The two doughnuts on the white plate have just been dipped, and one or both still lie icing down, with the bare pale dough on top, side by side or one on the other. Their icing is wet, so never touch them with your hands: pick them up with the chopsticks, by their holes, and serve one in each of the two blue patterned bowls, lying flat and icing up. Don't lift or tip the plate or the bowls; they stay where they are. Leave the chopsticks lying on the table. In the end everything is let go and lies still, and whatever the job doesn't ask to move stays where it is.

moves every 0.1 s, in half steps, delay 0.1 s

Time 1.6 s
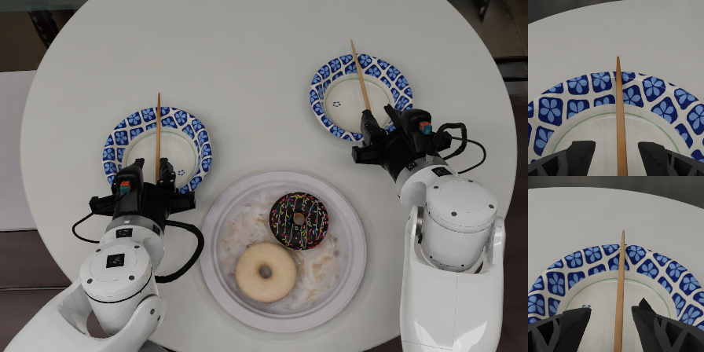C565 R549672358483544588598503518024e548649220 L460677336493547588600500508025e420635211

R497514529 L504500500
R496512522499502497500 L504500500
R499510519499504497500
R498506516
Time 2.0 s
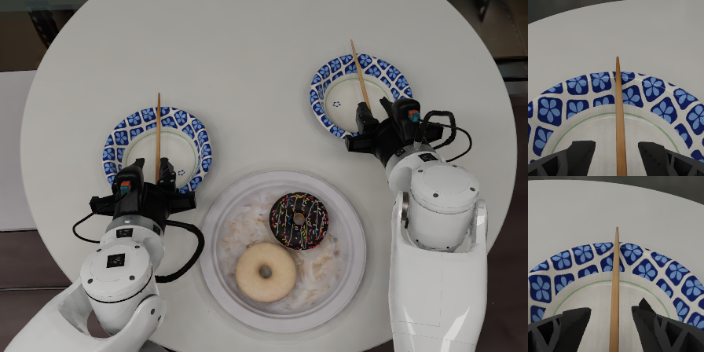C565 R549675363486545588599501515024e547649225 L460677336493547588600500508025e420635212

R497508512498502499500
R499506513
R497506512
R497506512501502498500
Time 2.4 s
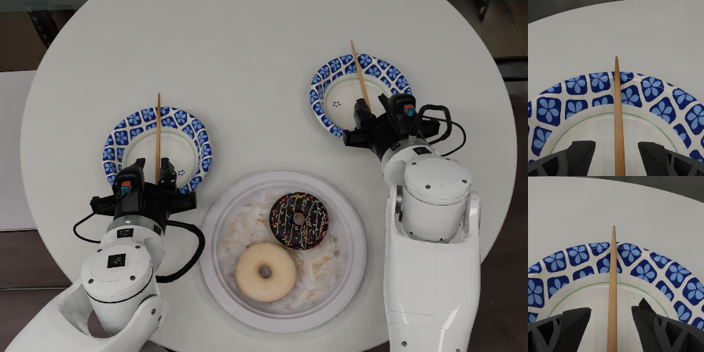C565 R549676365487546588599501514024e546648227 L460677336493547588600500508025e420635212

R501504509
R497500503e510502502
Re511502500
hold
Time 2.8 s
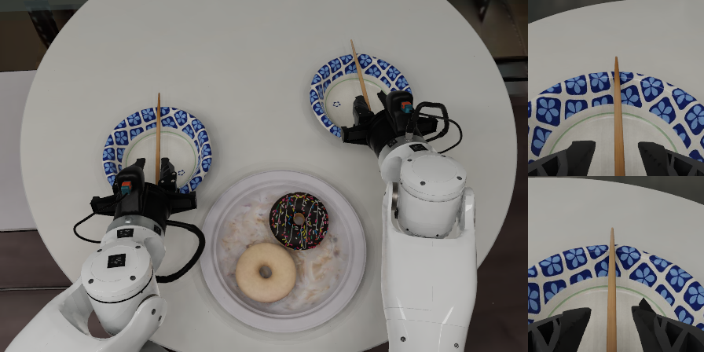C565 R549677366489545588599500513024e547648228 L460677336493547588600500508025e420635212

hold
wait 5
R500514500 L500512500500500500495
R503528499 L502524501500500500495
R503536497497500501495 L500534500
